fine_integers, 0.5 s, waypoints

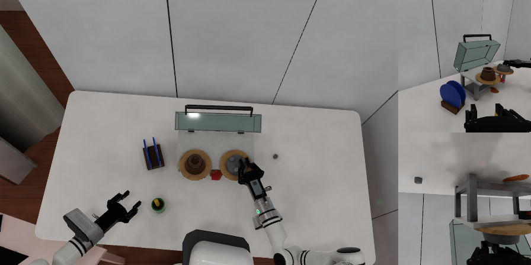R 411 -129 149, 94 34 -6, -34 94 0, 15. L 279 239 163, 71 -59 -38, -64 -77 0, 45. Camera 35 32 1284, 39 -1 -92, 0 -100 1
41083,-12922,14861,-2826,16152,2622,1483,27869,23908,16316,21950,-7931,14713,4451

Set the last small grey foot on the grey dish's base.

40932,-12830,15442,-2852,16147,2691,2983,27871,23889,16321,21962,-7938,14715,4562
